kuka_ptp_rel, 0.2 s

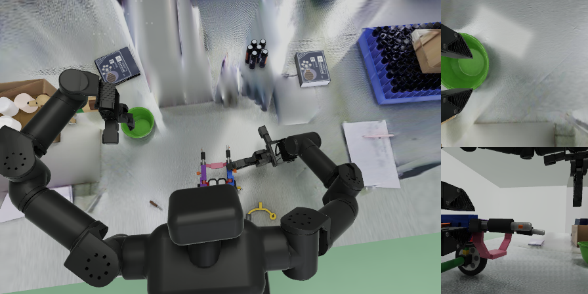R joints -36 -47 60 -76 -82 61 71, 292 -81 132, -26 97 4, 2 5 -100, 23. L joints -105 52 -111 -80 -16 -62 -70, 451 324 216, 0 12 -99, -2 99 12, 43. Camera 43 -41 1224, 30 -1 -96, -4 -100 -1

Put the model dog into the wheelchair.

R: GRIP(0.0)
L: PTP_REL {A1 1.22, A2 3.15, A3 3.85, A4 3.09, A5 -13.80, A6 -2.25, A7 9.29}
